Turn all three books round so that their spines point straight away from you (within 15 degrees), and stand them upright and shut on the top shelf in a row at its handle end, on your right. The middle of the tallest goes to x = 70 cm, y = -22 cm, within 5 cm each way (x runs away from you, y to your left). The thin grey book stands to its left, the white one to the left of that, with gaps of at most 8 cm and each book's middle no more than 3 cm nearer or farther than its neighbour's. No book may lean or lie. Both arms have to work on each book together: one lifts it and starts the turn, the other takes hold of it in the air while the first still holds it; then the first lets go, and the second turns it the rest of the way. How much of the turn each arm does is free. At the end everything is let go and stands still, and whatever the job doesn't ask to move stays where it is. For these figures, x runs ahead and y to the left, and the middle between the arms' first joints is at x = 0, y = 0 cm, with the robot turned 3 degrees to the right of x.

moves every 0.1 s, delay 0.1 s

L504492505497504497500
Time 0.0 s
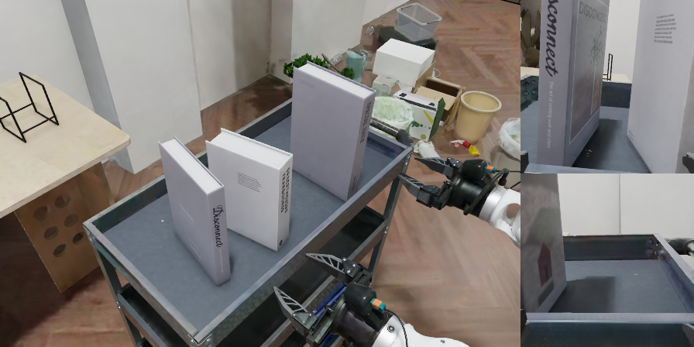C542 R580652422426506567567504574078e685642323 L512649351428501569569493572078e616640251

L508483511493508494500
L512469516491511493500
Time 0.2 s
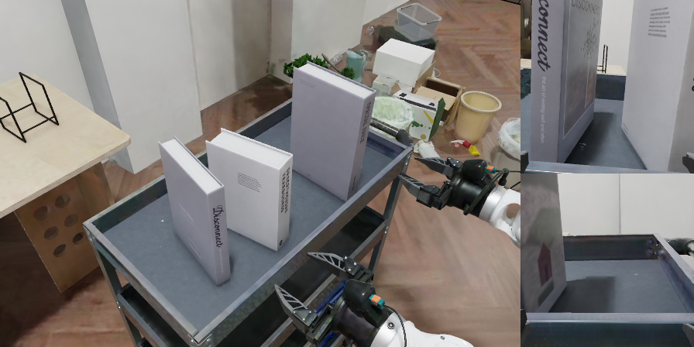C542 R580652422426506567567504574078e685642323 L514648352431507572571493570078e615640251

L515463521489514492500
L518456525488515493500
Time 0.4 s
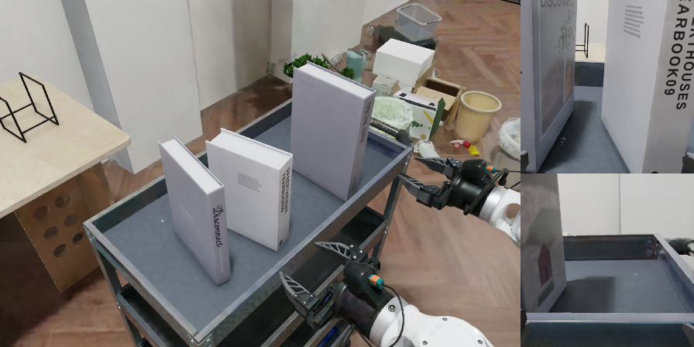C542 R580652422426506567567504574078e685642323 L517643356438518576577493564078e611641251

L519453528488515494500
L523453533490513496500
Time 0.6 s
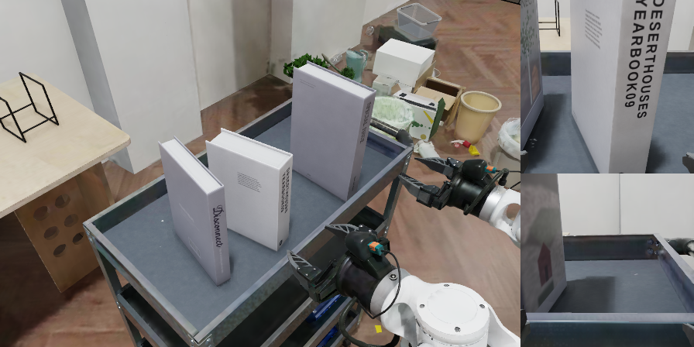C542 R580652422426506567567504574078e685642323 L521636361448530580583494556078e603643254

L524457533490510497500
L516472523495506499500
